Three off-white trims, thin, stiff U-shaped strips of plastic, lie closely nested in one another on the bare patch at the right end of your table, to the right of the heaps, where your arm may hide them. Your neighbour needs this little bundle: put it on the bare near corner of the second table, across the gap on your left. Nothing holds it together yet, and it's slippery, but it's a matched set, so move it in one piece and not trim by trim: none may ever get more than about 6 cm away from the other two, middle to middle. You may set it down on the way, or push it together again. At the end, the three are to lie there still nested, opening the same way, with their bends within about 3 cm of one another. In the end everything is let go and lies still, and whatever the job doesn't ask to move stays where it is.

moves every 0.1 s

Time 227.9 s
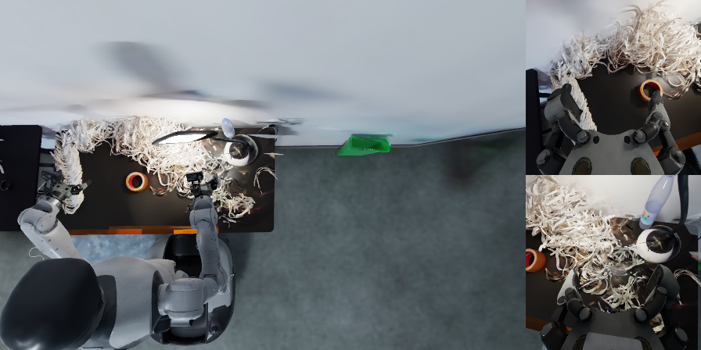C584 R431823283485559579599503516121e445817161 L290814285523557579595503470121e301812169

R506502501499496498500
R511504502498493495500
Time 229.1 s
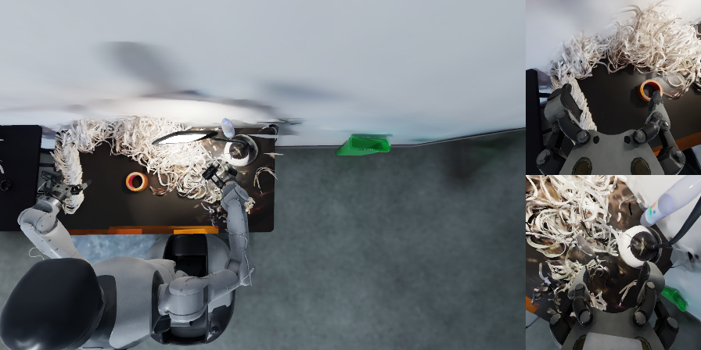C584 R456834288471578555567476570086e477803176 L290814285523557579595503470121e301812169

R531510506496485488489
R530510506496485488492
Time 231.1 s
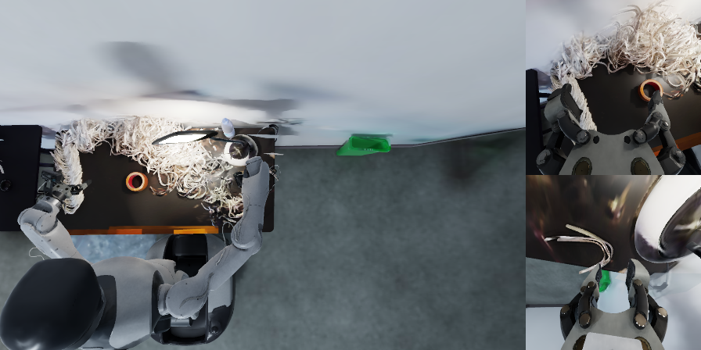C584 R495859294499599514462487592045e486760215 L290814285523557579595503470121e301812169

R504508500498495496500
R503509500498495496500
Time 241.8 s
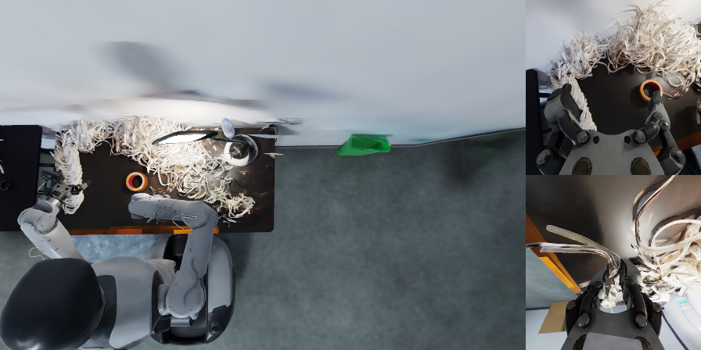C584 R374862253508599509497491600018e440768235 L290814285523557579595503470121e301812169

R487517495e479502500
R491518497499501500490e482500500
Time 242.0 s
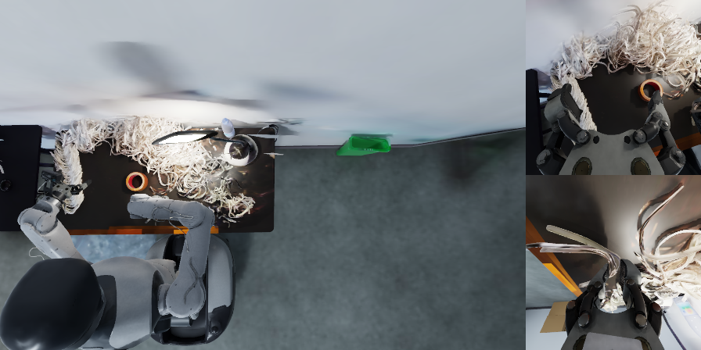C584 R372865252507599507497493600018e438769235 L290814285523557579595503470121e301812169

R494516499
R495513499499501499490
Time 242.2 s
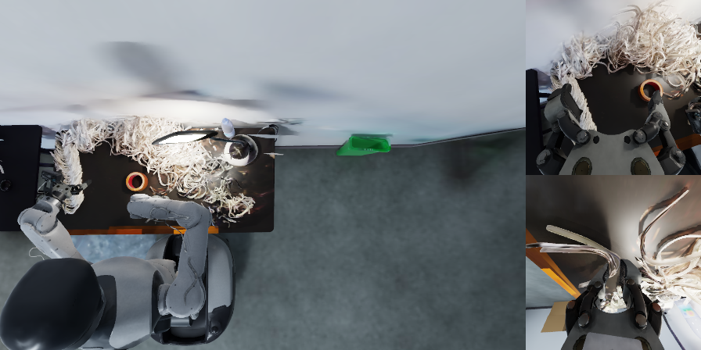C584 R371868252508599507498493600018e435770235 L290814285523557579595503470121e301812169

R496512498
R496510498
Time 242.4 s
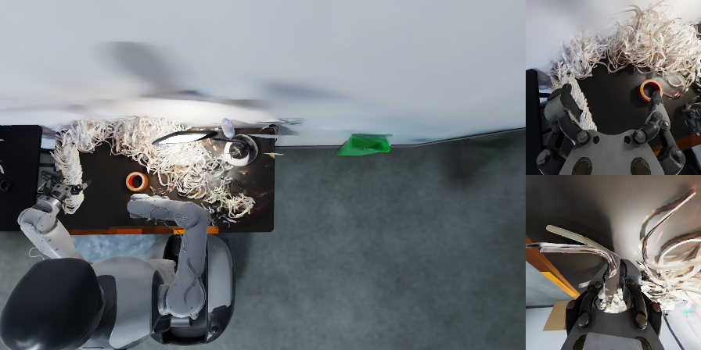C584 R370870251509599507498494600018e433771234 L290814285523557579595503470121e301812169

R496508498
R496508499
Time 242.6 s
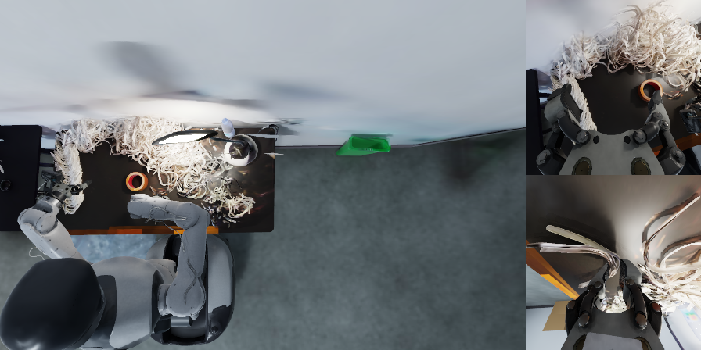C584 R370872251509599507498494600018e432772234 L290814285523557579595503470121e301812169

R496508499e491500500
R496508498499500500490e491499500
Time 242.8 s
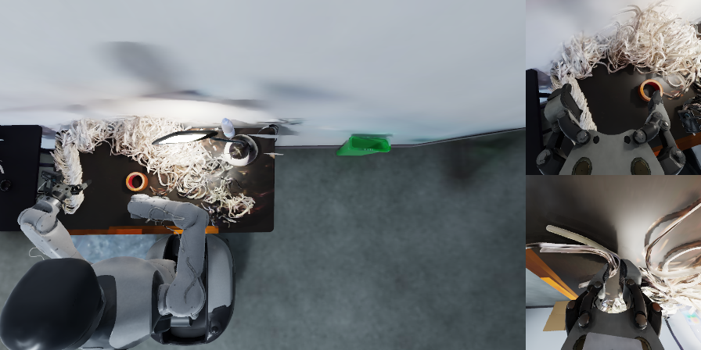C584 R369873251509599506498494600018e431772234 L290814285523557579595503470121e301812169

R498503500
R498501501
